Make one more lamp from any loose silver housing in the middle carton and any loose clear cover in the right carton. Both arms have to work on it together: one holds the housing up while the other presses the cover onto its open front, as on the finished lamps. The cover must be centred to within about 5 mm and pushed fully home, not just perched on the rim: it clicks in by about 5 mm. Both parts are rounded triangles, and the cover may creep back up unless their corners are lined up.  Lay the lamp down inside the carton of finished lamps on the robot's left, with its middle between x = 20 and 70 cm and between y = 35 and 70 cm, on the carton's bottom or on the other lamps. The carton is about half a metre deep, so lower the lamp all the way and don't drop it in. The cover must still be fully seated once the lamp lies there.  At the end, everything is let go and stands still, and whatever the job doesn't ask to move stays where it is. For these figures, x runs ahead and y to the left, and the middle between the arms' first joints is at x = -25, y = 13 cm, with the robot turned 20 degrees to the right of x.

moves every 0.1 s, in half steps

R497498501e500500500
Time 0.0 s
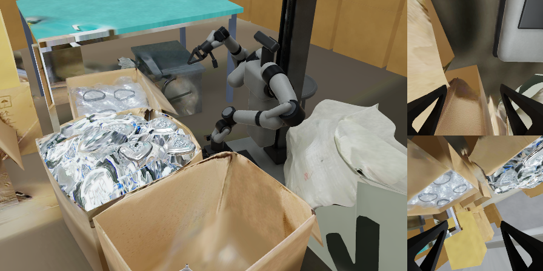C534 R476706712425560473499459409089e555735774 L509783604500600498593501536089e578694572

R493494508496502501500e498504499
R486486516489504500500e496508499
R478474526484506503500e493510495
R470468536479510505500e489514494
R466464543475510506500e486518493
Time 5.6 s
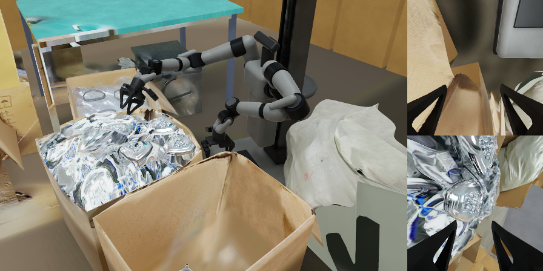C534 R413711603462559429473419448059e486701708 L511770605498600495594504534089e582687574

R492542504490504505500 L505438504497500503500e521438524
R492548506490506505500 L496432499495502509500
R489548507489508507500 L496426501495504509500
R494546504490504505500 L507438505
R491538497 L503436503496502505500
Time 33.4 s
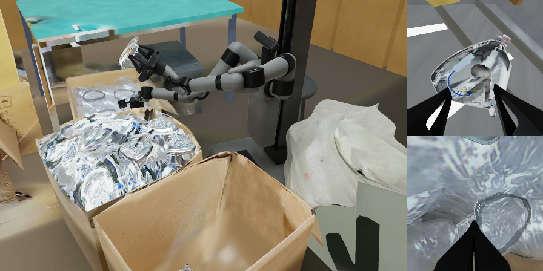C534 R396797735465590524470465589000e492736698 L424650620419442504476527407067e542670599

R503500520
R503498520
R502498518
R502498518
R502498518
R502498518
R502498518
R502498518
R502498518
R502498518
R502498518
R502492518506504502500 L506498502513510505490
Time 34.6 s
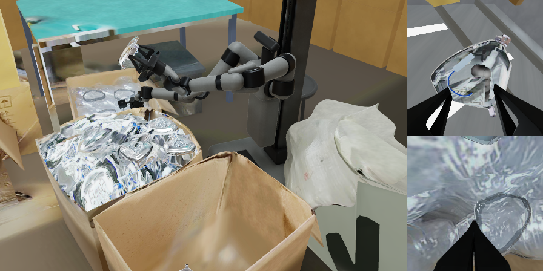C534 R396797735465590524470465589000e492735698 L425650620419442505475527407067e542670598

R502484518508504503500 L509494503525520507490
R502472520512504502500 L511498500532524507490
R500464519514504503500 L511504493532522505490
R500462519513504505500 L510504495531522502490
R499462521513502505500 L511504500530524504490e495556466
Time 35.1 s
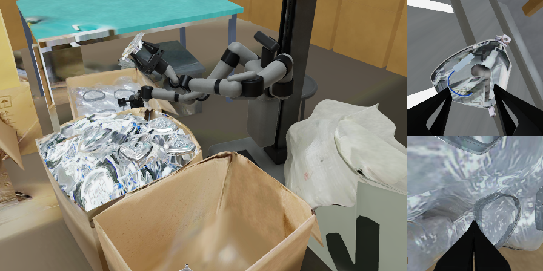C534 R396791736463588530470458586000e493737695 L428646621424435505455547425067e541677593

R500466523516502503500 L511502498530526504490e491566465
R502472524518502504500 L508510494530526504490
R502470524520502505500 L506512494528524504490
R501470526520502505500 L509504499530526504490
R501472528520502505500 L511500504530528506490e487574483
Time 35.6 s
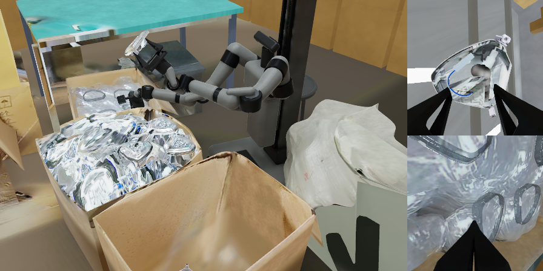C534 R395784737460583540471448580000e495738693 L432644621429429504437560451067e540690587

R503476529520502505500 L512500502528528506490e486584486
R504484525516502503514 L506512500528528504490
R508494520512502502510 L505514504528528504490
R509500516512502502519 L511502504528530506490
R512506515512504502511 L513496507527530507490e483580511
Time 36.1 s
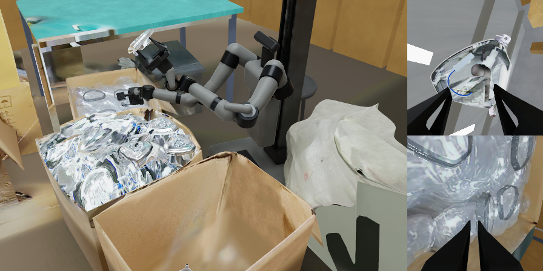C534 R393778740456575549474437573015e496740692 L435642621435424504425564483067e537706586

R513512511509502499517 L509500503528530506490e481586519
R512516508507502498512 L507510505528532504490
R512516508506502500515 L509504503526532505490
R509516505506502500510 L512498502527532507490
R508516507512502502506 L512496502527532507490e483566536
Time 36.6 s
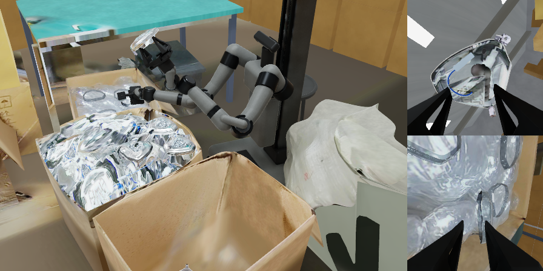C534 R394775743454568557477428566036e497742692 L438641622441420504421559518067e533722591

R504514508518500504500 L511500504526532505490
R502516507521500505500 L512498502526532505490
R502516507525500507500 L512496502525532507490e485552543
R504514506525500507500 L515494501525534509490e481556553
R503514503523500506500 L512500502523534506490
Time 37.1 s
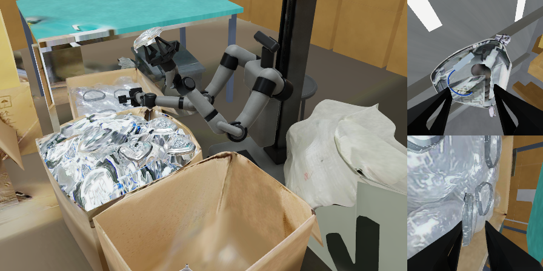C534 R393775746449548571484413547036e498745693 L442639623447415503428547551067e529734601

R503510497518500504500 L510500501523534506490
R503504492512500502500 L513494500521534505490e486536552
R503498492 L513492500521534507490e482540562
R501500490 L511498498523534506490
R503502491 L511498500521536505490
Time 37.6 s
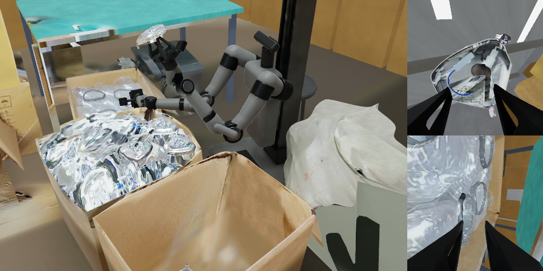C534 R393774747448540575485409539036e498746694 L445638624453412503443533575067e526740610

R503500492 L510496497520534505490e489524555
R499502502494502498500 L511496498519534507490e485526567
R495504509489500496500 L511498498521536507490
R494502511489500496500 L511496498521536507490
R496496511492500499500 L511494498519536507490
